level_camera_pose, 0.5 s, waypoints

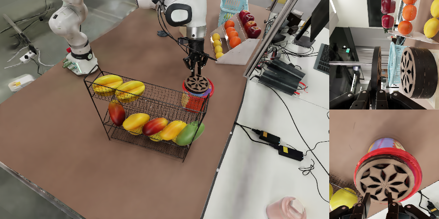R 206 631 691, 16 92 -37, 93 -1 38, 32. L 179 594 1416, 96 4 28, -2 100 -6, 10. Camera 871, 5 81 58, 100 -6 0
R552658423516592463593499538032 L545648604596504528498600494010

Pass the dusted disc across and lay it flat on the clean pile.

R557658419512594468593500537033 L547651605596500527500600500000
